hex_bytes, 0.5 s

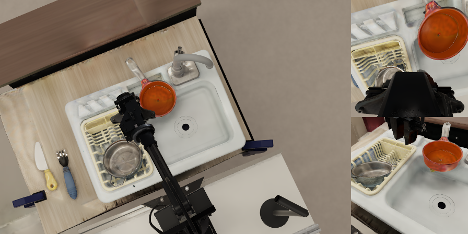R -100 1288 207, 1 100 -5, 99 0 14, 26. Camera 1444, 0 99 17, 100 0 0

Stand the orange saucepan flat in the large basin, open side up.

AB68687EC8138764F769E
